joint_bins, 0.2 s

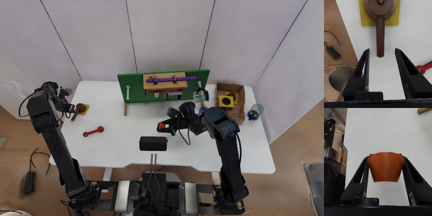R joints 29 125 -49 -36 53 -17, 310 -9 115, 2 92 -39, 95 -14 -26, 50. L joints 27 135 -103 45 -10 37, 417 508 81, 25 -5 -97, -21 -98 0, 41. Camera -170 -31 992, 57 2 -82, 3 -100 0

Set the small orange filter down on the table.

139 170 84 106 146 120 25 128 128 128 128 128 128 110
